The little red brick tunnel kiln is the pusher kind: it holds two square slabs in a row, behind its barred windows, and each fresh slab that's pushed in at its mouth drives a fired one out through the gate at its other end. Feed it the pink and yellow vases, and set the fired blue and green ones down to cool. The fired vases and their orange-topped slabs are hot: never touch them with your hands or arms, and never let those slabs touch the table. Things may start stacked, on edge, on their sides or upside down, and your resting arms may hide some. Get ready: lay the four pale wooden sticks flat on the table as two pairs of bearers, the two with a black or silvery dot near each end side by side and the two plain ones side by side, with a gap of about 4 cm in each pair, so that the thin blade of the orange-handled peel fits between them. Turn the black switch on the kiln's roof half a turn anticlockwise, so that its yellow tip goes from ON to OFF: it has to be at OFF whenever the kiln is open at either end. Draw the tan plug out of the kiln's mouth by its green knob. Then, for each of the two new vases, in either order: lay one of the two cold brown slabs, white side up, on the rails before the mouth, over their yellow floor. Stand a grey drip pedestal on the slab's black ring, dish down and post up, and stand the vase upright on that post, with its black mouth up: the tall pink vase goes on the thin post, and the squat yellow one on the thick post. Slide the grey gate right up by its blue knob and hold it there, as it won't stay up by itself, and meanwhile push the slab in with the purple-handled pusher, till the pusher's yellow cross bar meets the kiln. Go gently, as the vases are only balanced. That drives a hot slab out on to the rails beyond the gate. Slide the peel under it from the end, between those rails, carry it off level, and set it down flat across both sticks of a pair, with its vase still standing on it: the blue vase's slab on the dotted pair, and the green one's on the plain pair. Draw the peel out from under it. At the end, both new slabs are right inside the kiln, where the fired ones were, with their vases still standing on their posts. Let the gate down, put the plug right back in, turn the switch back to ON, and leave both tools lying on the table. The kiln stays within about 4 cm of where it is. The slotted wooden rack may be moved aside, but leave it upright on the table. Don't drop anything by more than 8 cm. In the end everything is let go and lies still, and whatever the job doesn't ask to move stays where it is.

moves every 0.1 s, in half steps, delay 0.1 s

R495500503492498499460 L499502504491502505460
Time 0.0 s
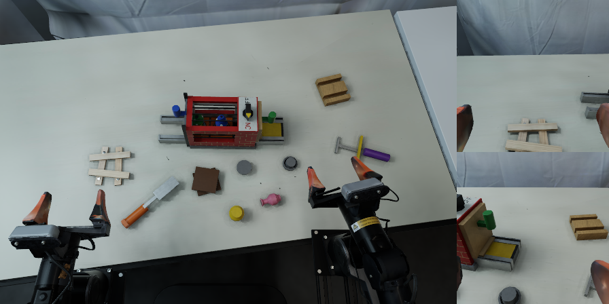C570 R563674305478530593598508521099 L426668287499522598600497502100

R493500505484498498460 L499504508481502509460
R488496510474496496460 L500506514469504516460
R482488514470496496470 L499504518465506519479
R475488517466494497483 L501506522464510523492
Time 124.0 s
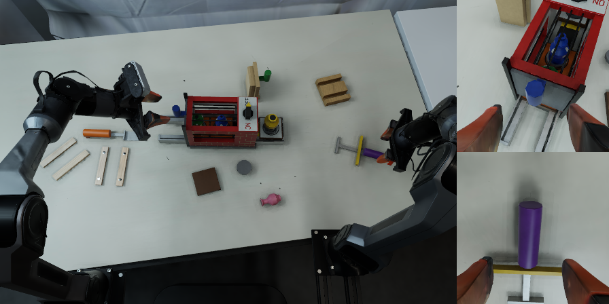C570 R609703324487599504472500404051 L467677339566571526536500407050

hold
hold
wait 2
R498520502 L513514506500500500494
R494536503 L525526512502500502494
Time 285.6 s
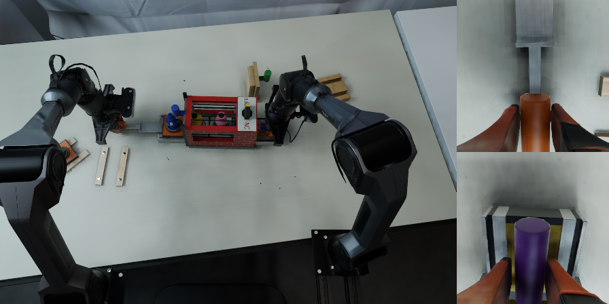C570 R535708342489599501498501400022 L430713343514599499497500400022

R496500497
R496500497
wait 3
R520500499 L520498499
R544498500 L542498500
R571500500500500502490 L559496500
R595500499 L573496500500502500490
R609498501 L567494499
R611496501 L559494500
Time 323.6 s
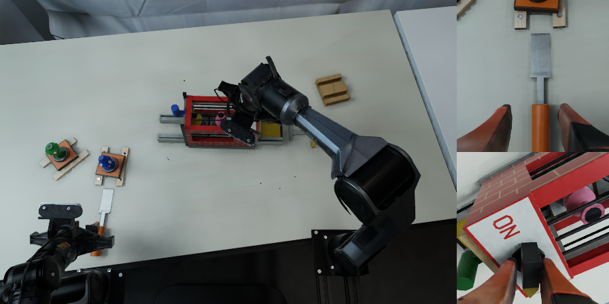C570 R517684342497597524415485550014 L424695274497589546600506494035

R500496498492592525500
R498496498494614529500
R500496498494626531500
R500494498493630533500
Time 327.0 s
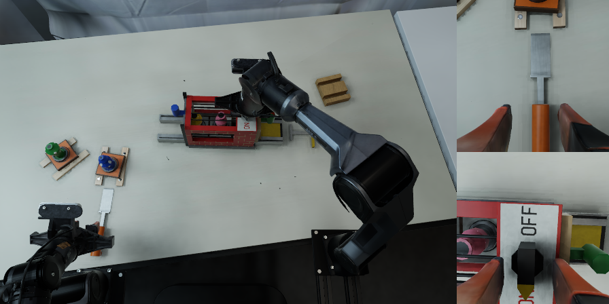C570 R517684342497598521600503498034 L424695274497589546600506494035

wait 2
R499478492
R500456484
R515456462
R528466447
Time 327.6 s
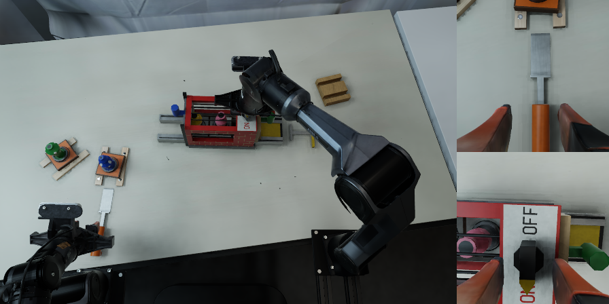C570 R518680341497598521600504497034 L424695274497589546600506494035

R532484444
R526498455
R523502463
R521502469
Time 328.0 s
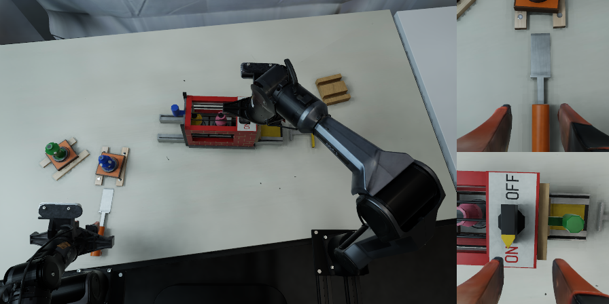C570 R522677333497598521600503497034 L424695274497589546600506494035

R518502472
R513504478
R511504481
R508504483
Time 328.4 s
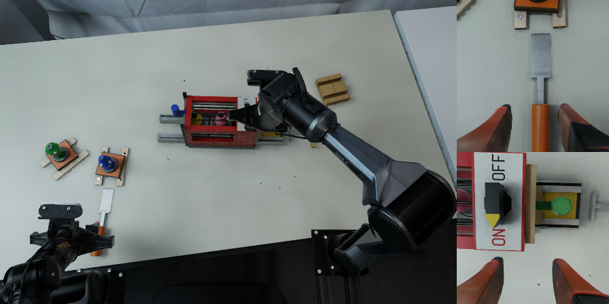C570 R525677329497598521600503497034 L424695274497589546600506494035

R508502483
R510502483
R508502485
R505502491
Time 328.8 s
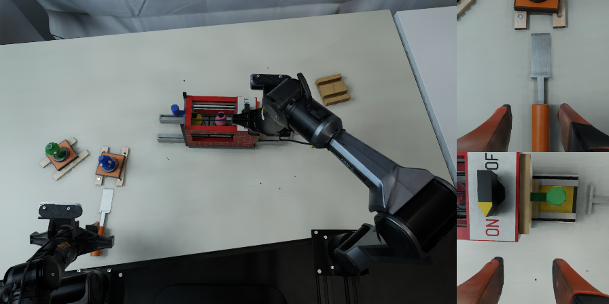C570 R527676327497598521600503497034 L424695274497589546600506494035

R503502496
R500504498
R500504498
R500504498
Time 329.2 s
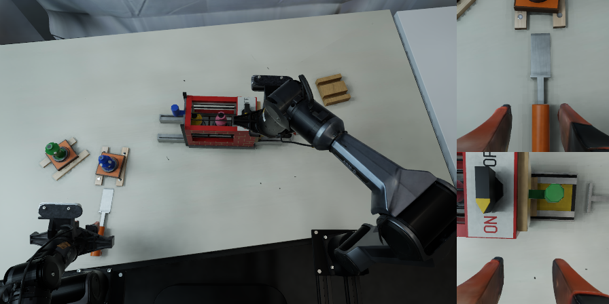C570 R527676326497598521600504497034 L424695274497589546600506494035

hold
hold
hold
hold
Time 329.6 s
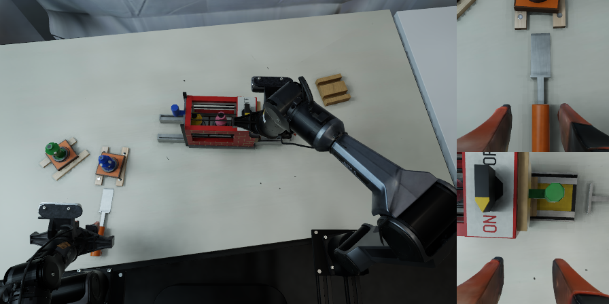C570 R527677326497598521600504497034 L424695274497589546600506494035

hold
hold
hold
hold
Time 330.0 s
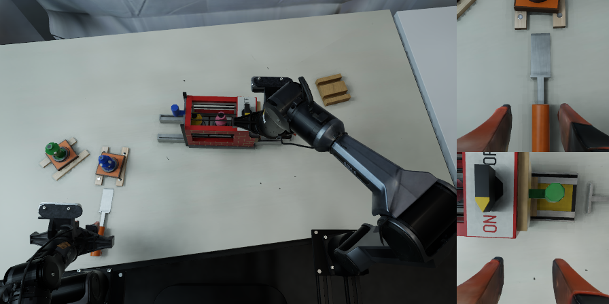C570 R527677326497598521600504498034 L424695274497589546600506494035

hold
hold
hold
hold
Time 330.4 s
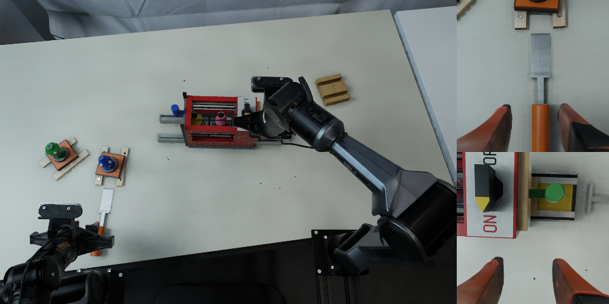C570 R527677326497598521600504498034 L424695274497589546600506494035

hold
hold
hold
